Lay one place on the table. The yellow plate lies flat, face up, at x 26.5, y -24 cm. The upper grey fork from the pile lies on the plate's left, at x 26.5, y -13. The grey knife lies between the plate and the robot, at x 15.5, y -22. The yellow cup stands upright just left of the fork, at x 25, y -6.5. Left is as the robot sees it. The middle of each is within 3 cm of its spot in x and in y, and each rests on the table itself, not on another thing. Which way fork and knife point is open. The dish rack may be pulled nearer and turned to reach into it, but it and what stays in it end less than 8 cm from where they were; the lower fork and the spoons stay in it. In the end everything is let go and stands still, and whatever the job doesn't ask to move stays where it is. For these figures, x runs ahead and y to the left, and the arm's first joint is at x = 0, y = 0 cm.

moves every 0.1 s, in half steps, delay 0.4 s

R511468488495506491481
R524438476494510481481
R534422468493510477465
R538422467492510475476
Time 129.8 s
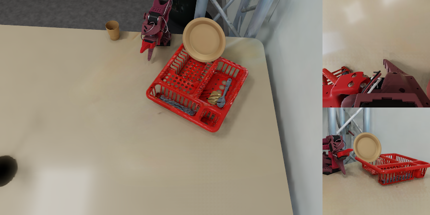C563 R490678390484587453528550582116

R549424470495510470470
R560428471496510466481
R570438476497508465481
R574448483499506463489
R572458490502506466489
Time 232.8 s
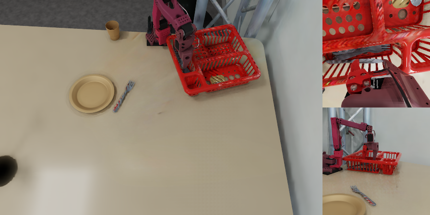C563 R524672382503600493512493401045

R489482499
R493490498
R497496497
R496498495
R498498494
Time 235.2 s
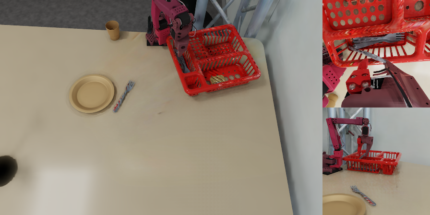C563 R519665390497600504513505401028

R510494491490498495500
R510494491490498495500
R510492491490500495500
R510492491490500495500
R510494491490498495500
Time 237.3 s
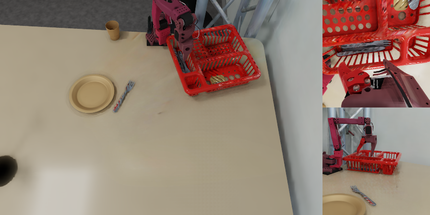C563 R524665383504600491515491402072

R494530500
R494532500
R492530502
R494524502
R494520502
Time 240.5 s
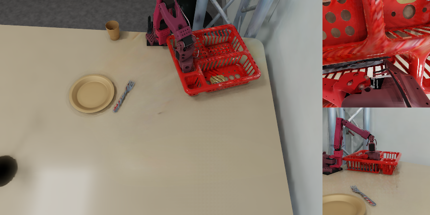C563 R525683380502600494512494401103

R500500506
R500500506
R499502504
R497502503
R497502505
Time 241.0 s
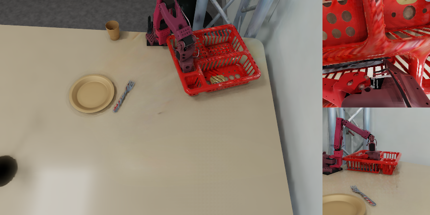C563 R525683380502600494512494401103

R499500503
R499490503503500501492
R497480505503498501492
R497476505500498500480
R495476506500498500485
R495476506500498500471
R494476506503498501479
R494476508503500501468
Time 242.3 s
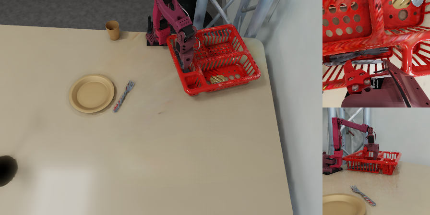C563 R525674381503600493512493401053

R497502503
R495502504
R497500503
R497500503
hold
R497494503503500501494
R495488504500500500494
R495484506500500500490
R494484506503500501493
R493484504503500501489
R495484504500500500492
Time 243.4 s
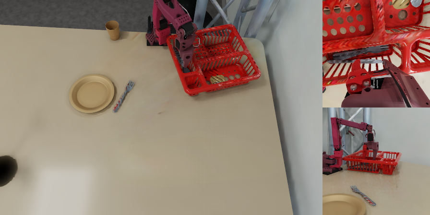C563 R525672382503600494512493401043

R496490501497502499495
R499496498
hold
hold
R499500498500500500492
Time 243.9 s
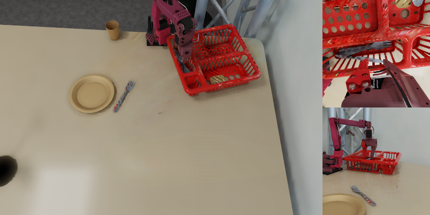C563 R523668384502600495513495401027

R499500498500500500492
R499500498500500500494
hold
hold
hold
R501500497500500500491
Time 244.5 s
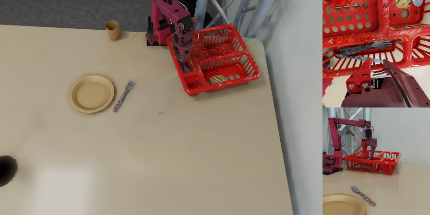C563 R523668384502600495513495401021

R500500500500500500492
R502500499497500499493
R502500499497500499495
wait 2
R500500500500500500506
hold
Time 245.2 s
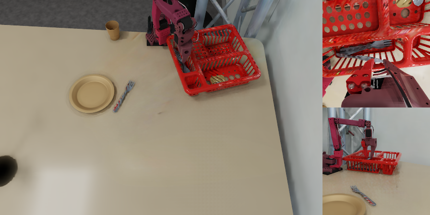C563 R523667384501600495513495401016

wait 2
R499494503
R498486507
R497482509
R495484512
R495484512
R495484512
R495488512
R495488510
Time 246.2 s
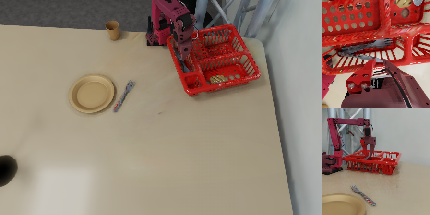C563 R522665385502600495513494401014

R497490509
R497490511
R499492509
R499496504
hold
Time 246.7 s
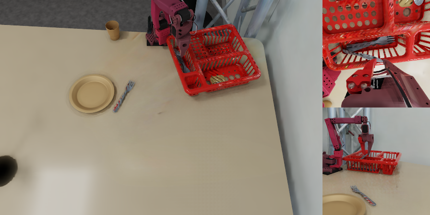C563 R521663388502600495513494401013

hold
hold
hold
R501498502500498500504
hold
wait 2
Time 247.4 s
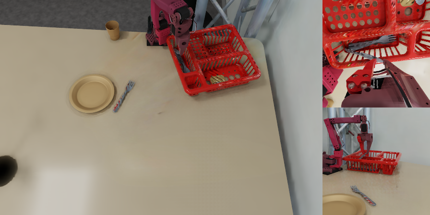C563 R521662388502600495513495401013

hold
R502500499500498500490
hold
R500500500500500500490
R500500500500500500491
R500500500500500500491
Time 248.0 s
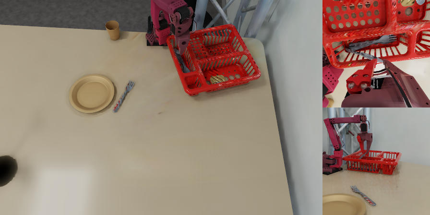C563 R521662389502600495513495401011

R500500500
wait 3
R499494503494500495491
R497486505489500493491
R497482505484500490491
R497478505479500488491
R499474503474500483492
R500470500471500482492
R501468497466500479492
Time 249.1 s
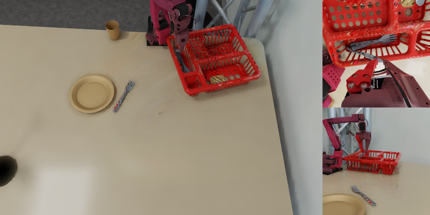C563 R520660390503600493514493401010

R501466497464500478493
R500464500464500478494
R499462503461500477494
R501468502466498479495
R501478502471498482500
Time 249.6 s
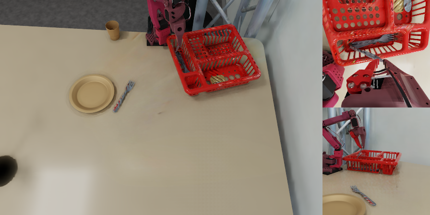C563 R519655393513596476513474404007

R499480504474500483500
R499478504474498483500
R499474504469498481500
R498470507465498475499
R498462501468500479499
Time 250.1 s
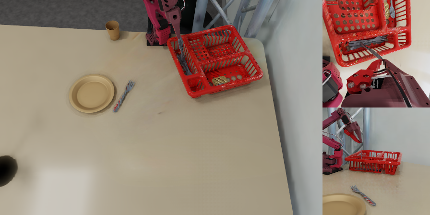C563 R518650395527585455510451413002

R501458496474502483499
R501470496482502489499
R501480496487502492499
R501484496489502493499
R499484496489502493499
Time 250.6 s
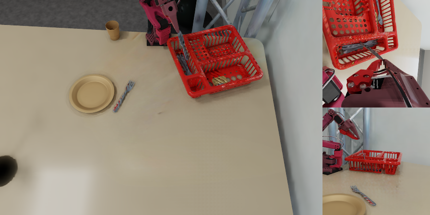C563 R518646397537572441504435424002

R501484496489502493499
R501484496489502493499
R499490498492502496499
R499494498
R499496498
hold
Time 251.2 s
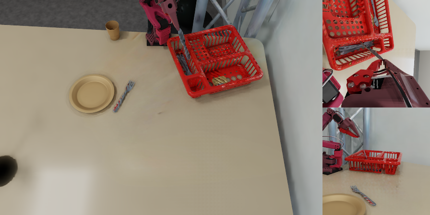C563 R518644397539568438503432427002

hold
hold
R493492492494510495499
R484486484487518493499
R487478479485520492499
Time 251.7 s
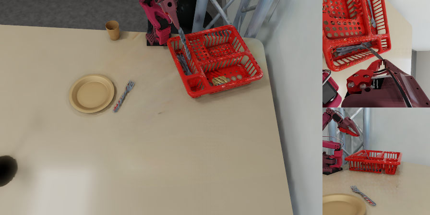C563 R518643397540566437502430428002

R492474475487516493499
R499478469491512497499
R505484463495510497499
R511494461
R512498458
R512502458
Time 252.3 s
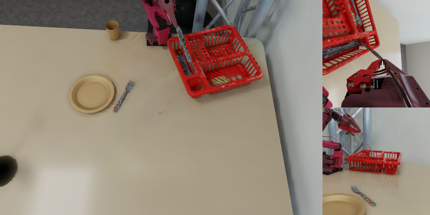C563 R516637392536555425489422438002

R514504458503504501499
R511502457
R511504457
R511512461
R509522468504502501499
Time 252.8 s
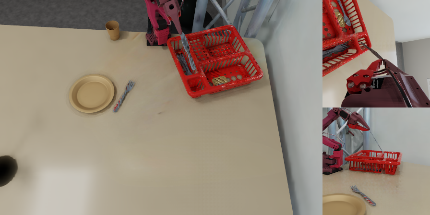C563 R520635382534553422486421440002

R506534479
R503544489
R500544494
R499544496
R497526499
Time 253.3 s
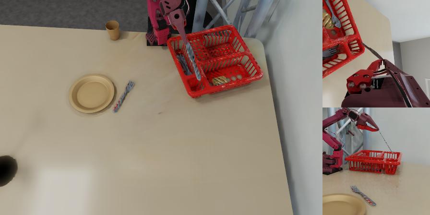C563 R523636372533551421485420442002

R498522501
R499526498
R500524500
R498520501
R498518501
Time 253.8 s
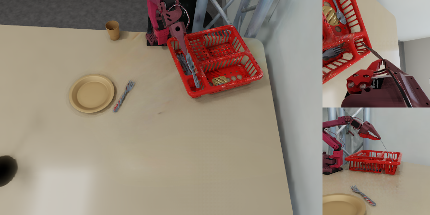C563 R524645370532554422486421440002

R498518501504500501499
R500518500
R500520500
R498520501
R498514501
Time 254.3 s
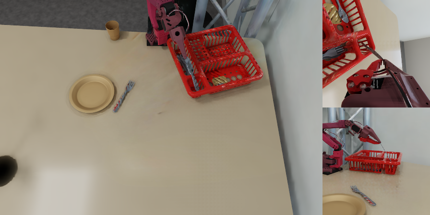C563 R524650370532554422486422440002

R498508501
R498506501
R498506501
R498506501
R498506501
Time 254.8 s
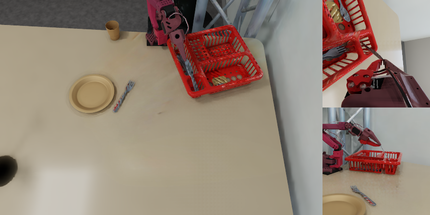C563 R524652370532554422486422440002

hold
hold
hold
hold
R501502502
R503504501
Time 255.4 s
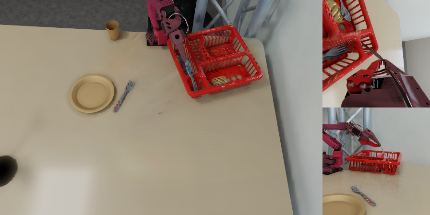C563 R524653370532555423486422439002

R503504501500498500514
R501502502500498500508
R501500502500500500505
hold
hold
R500500500
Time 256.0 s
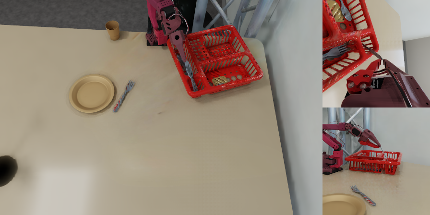C563 R524654370532555423486422439007

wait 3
R497502503513500508500
R491506505528500516500
R487506506533500519509
R487506506533502519509
R494514500531498518509
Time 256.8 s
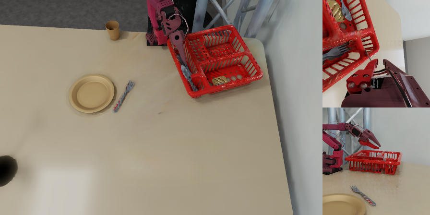C563 R524654370532555423486422439009

R500520494528496514500
R504522492519496509500
R506516494508498504500
R508514493505496503500
R506510494
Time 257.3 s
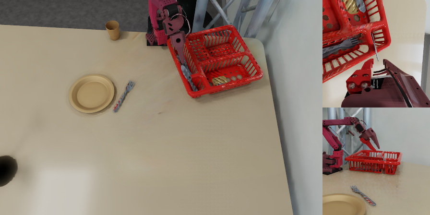C563 R522656371522579442495442419019

R507508496
R507510496
R507514496500496500500
R508512498
R506508500503496501489
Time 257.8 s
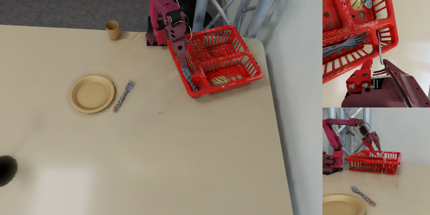C563 R522660370519584449497449414020

R505504503501496502489
R503502501501496502493
hold
hold
hold
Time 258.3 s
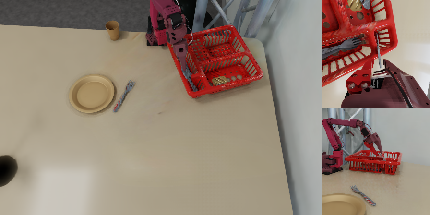C563 R523661369520583448497447415013

hold
R503502501500498500491
R502500499500500500491
hold
hold
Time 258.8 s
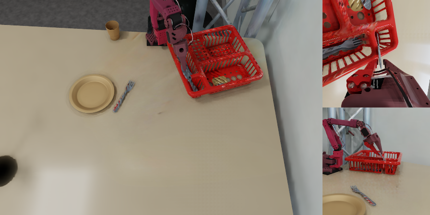C563 R523662369520583448498447415009

hold
hold
hold
hold
hold
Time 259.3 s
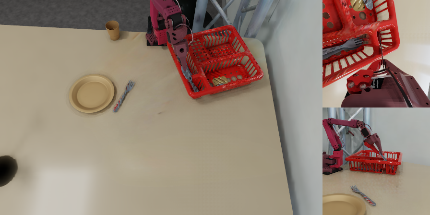C563 R524662369521583449499448415001

hold
R495490506
R493480511
R492458509497502499500
R495440504
R497430499495502497500
R499432498495500497500
R500436500495500497500
R498438501495500497500
R498462501
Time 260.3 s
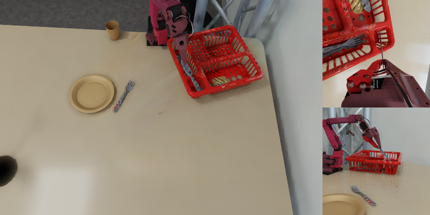C563 R523653371521583448499447415001

R498486501
hold
hold
hold
hold
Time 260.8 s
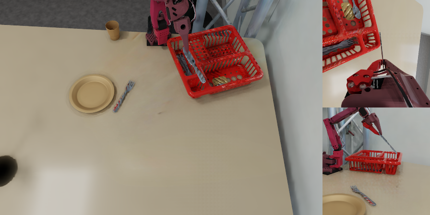C563 R523640371522580445498444417001

hold
hold
hold
R490502495502516493500
R479502492502530487500
R476502489503536484500
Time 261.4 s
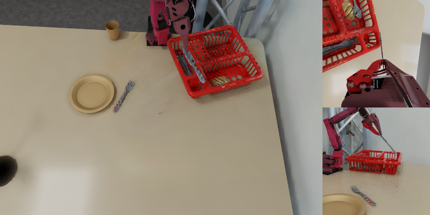C563 R523640371522581446498445417001

R476502489503536482500
R476502489501536483500
R476502491501536483500
R474500491500536481500
R474500491498536482500
R474502491499536484500
